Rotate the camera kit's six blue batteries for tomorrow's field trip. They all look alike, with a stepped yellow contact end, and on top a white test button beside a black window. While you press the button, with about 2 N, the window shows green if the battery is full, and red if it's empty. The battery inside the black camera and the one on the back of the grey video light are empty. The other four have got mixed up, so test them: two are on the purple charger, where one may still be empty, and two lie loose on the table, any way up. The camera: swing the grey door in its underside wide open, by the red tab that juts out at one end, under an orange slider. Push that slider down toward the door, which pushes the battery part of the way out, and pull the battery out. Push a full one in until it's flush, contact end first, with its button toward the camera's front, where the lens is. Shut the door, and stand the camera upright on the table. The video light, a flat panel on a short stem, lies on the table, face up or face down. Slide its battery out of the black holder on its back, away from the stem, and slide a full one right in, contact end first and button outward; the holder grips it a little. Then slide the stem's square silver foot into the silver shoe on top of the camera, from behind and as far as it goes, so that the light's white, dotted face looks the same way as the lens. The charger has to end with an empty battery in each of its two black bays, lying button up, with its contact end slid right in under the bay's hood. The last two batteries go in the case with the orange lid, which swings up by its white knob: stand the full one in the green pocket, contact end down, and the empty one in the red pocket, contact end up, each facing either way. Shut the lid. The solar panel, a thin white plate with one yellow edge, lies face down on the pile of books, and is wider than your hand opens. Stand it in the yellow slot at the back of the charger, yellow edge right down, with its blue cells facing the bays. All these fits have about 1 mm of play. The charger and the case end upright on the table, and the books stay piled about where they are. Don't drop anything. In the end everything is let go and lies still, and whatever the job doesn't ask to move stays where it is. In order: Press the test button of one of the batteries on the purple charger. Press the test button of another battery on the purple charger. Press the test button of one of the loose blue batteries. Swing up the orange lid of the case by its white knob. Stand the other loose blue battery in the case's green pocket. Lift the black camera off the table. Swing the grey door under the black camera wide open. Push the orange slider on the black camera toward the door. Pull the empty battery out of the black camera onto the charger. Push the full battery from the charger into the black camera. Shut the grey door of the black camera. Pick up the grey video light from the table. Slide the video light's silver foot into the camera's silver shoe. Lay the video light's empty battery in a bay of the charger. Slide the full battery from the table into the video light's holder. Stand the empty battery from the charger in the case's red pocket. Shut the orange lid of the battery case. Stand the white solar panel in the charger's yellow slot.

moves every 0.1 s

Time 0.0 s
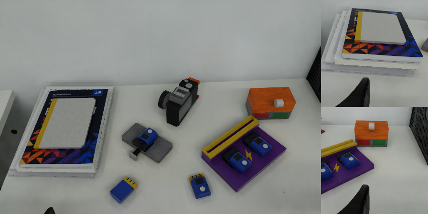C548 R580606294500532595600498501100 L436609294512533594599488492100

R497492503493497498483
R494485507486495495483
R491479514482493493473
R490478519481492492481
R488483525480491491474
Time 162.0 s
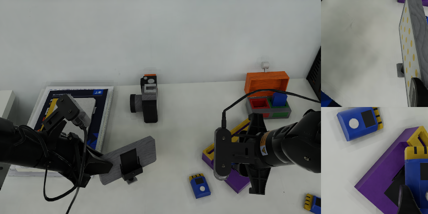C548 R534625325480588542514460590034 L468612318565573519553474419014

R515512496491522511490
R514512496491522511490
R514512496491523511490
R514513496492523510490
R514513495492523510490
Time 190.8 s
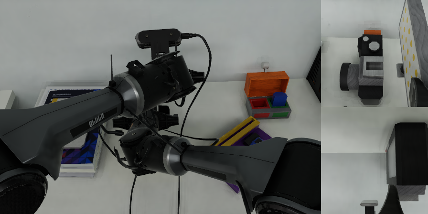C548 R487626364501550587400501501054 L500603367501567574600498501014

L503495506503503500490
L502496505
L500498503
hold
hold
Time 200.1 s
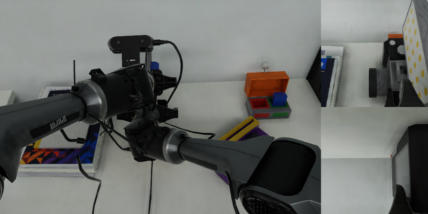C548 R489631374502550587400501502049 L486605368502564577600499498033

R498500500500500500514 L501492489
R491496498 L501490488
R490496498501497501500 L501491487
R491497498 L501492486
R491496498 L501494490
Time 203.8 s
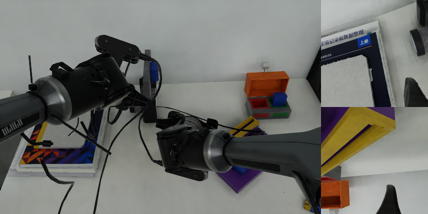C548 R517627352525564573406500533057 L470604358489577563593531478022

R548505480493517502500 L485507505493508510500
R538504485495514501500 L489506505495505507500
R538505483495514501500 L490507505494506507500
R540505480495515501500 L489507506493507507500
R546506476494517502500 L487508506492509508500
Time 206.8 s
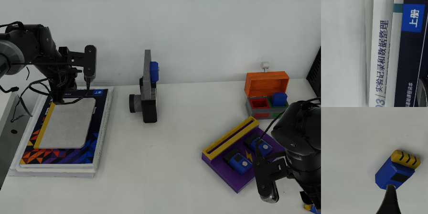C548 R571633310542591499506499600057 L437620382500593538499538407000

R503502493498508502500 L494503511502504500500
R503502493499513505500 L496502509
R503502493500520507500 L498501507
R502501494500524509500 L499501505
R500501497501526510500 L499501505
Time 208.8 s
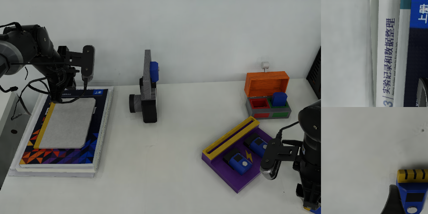C548 R571638309520597488550500587052 L436621384502592539497539408000

R506515494
R506512494
R506512494
R506513494
R506514494
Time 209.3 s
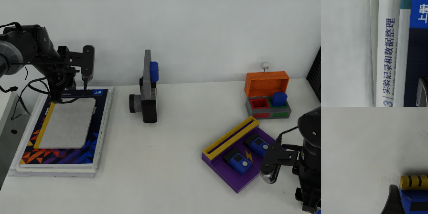C548 R571641309520597488550500587052 L436621384502592539497539408000

R506512494
R505509494
R505506494
R505505494
R505505494
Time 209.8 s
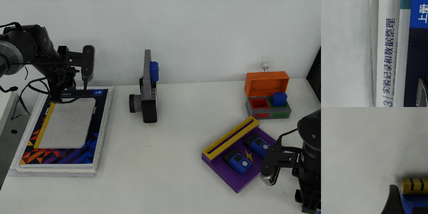C548 R572643309520597488550500587052 L436621384502592539497539408000

R505505494
R504504496
R502503498499500500471
R501502499500500500471
R500501499500500500483
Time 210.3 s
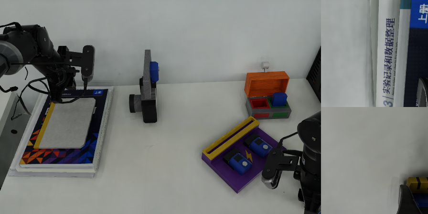C548 R573644308522597486550501587034 L436621384502592539497539408000

R500500499500500500489
R500500499500500500489
R500500499500500500489
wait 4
R500493499
R500486500
R500480500
R499474501
R492476512508503505490
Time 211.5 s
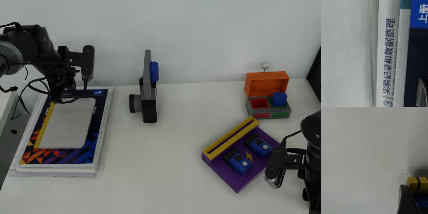C548 R574640306523596486550501587034 L436621384502592539497539408000

R485480522515505509490
R480482529519507512490
R477482533522508513490
R478481532522509514490
R479479532522509514490
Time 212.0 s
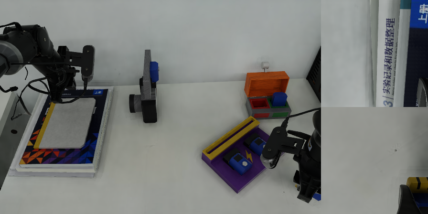C548 R567634316510599508557488581034 L436621384502592539497539408000

R480477532521509515490
R480475533521510515490
R481473533521510515490
R481472534521510515490
R483470534521510516490
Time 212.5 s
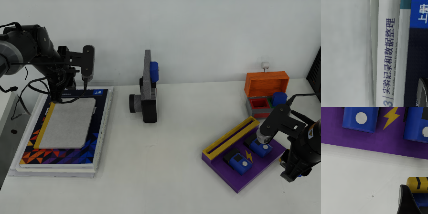C548 R561628326497595530567480571034 L436621384502592539497539408000

R484469535521511516490
R485468536521511516490
R486467537521511517490
R487468538521512517490
R489468539520512517490
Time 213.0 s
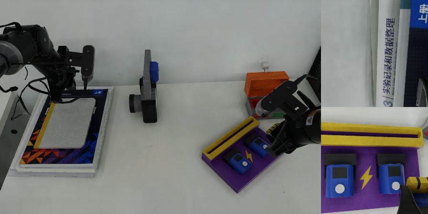C548 R555619340485581556582478553034 L436621384502592539497539408000

R491471541520513517490
R493475542519513517490
R496480544518514518490
R498483546517514518490
R501488548517515517490
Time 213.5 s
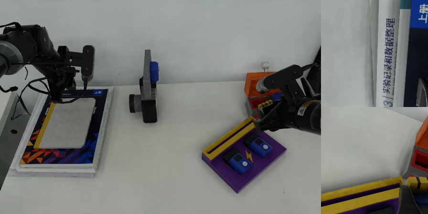C548 R554616355481564574593487535034 L436621384502592539497539408000

R503491550517516517490
R507497548517517516490
R510500544515516513490
R511500537513513511490
R510499530512511509490
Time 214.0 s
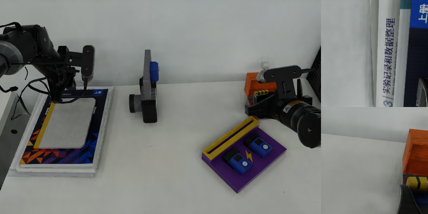C548 R556621369488550586599499515033 L436621384502592539497539408000

R509497525511509507490
R508496521509508506490
R507494519508507505490
R507493517507506504490
R506492516507505504490
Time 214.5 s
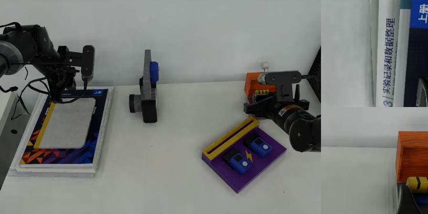C548 R558625374492545589600503507033 L436621384502592539497539408000

R506492515507505504490
R506492515507505504490
R506492515507505503490
R504490513506504502490
R503490510505503502490
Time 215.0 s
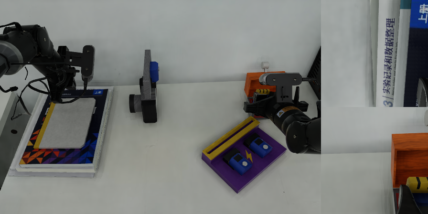C548 R560627376495541591600505503033 L436621384502592539497539408000

R502489508504502502490
R502489508504502501490
R502489508504502501490
R502489508504502501490
R501490507503501501490
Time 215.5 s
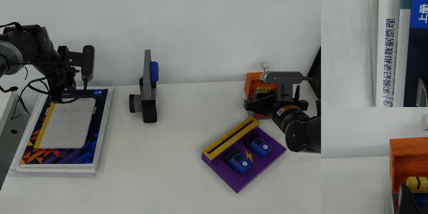C548 R560626377496539592600506502033 L436621384502592539497539408000

R501493505
R501496502
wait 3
R499502500
R499505500
R499508500
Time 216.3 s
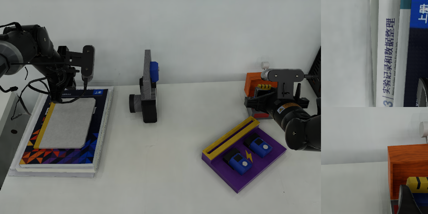C548 R561625378496538592600507501033 L436621384502592539497539408000

R498510500
R498509500
R498506500
R497503500
R498502501
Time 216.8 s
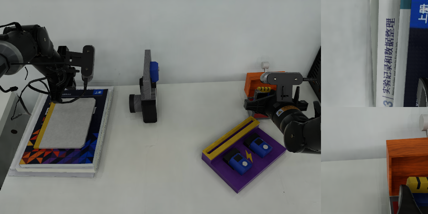C548 R561627378497538592600506501033 L436621384502592539497539408000

R500502502
R501503503
R502503503
R502504502
R502504501
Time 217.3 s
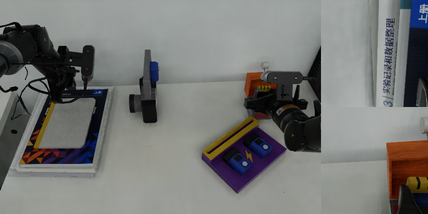C548 R561627379496537593600507501033 L436621384502592539497539408000

R500506500
R499509499
R499511499500500499490
R498513499500499498490
R497513498
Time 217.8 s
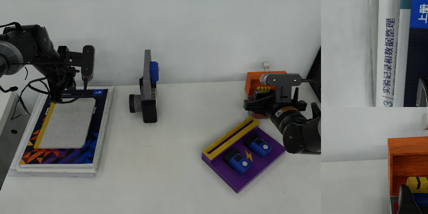C548 R562628380497536593600506501033 L436621384502592539497539408000

R496514497499499497490
R497511497
R497509497
R497506498
R497506498
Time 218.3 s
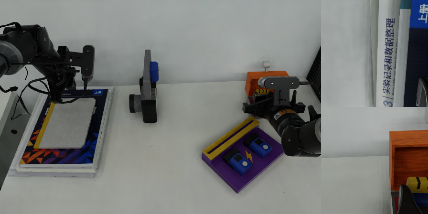C548 R561630380497536593600504502033 L436621384502592539497539408000

R498506498
R498506498
R498505498
R499505498
R499505498
R499504498
R500504498
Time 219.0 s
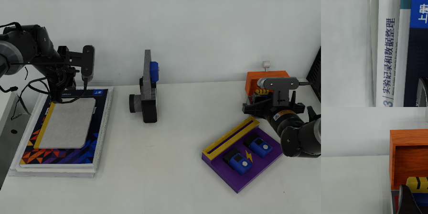C548 R561631380497536593600504502033 L436621384502592539497539408000

R500503498
R499502498
R500502499
R500502499
R499502499
R500502499
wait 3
R500501499499500500514
R500501499499500500507
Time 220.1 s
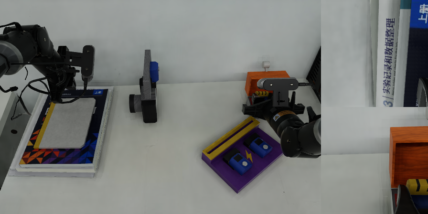C548 R561632379497538593600504502040 L436621384502592539497539408000

hold
R500495502
R500493503
R500494503
R500494503
R500494502
R500494502
R500490496
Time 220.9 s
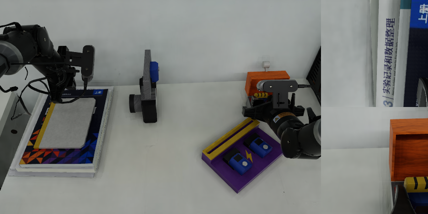C548 R561633379497539592600504502040 L436621384502592539497539408000

R500485490
R500482485
R501481483502500500500
R503478496503500500500
R505474509504501500500
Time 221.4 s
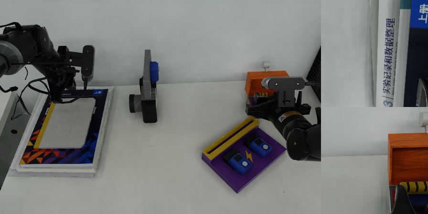C548 R561625375497536593600504502040 L436621384502592539497539408000

R508472523504501499500
R512473532503501498500
R514482529
R513492522
R509502515498500498500
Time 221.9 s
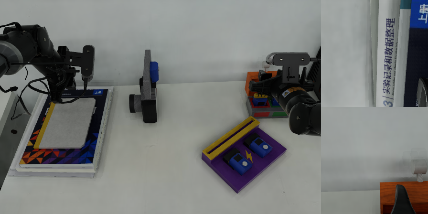C548 R565616386499531595600503500040 L436621384502592539497539408000

R507507511497500497500
R506508509496499497500
R506506509497499497500
R506505509497500498500
R506505509498500498500
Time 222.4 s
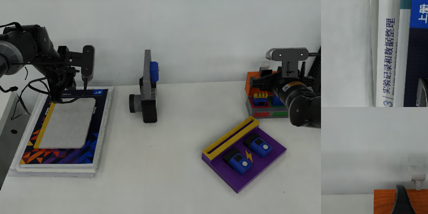C548 R566617390499532595600501501040 L436621384502592539497539408000

R505505507
R505505504
R504505502
R503505501
R503505501
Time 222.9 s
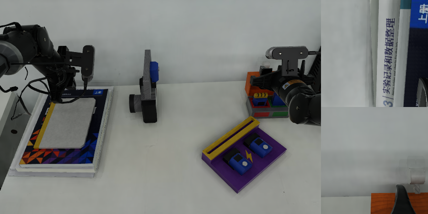C548 R567617391499533594600501500040 L436621384502592539497539408000

R502504500
R501502500
hold
hold
hold
R500503510
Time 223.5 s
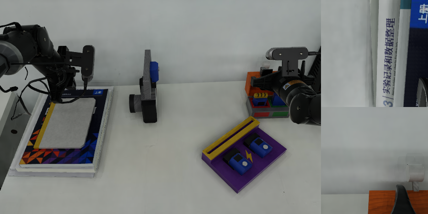C548 R567618391499534594600500501040 L436621384502592539497539408000

R500505519
R501507523
R501507522
R500506517
R500505514
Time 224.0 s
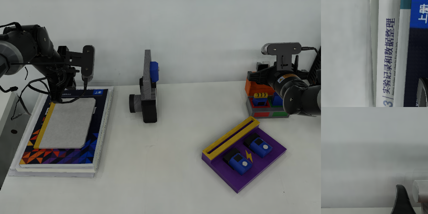C548 R568621400499534594600500501040 L436621384502592539497539408000

R500503508
R500501504
hold
hold
hold
hold
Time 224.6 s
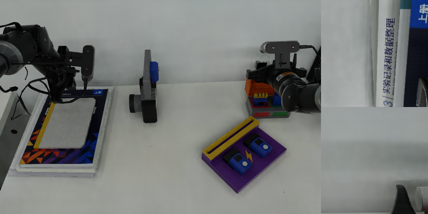C548 R567621401499534594600500501040 L436621384502592539497539408000

R500502499499500500470
R500502499499500500470
R500502499499500500483
R499501499500500500494
R500501499500500500494
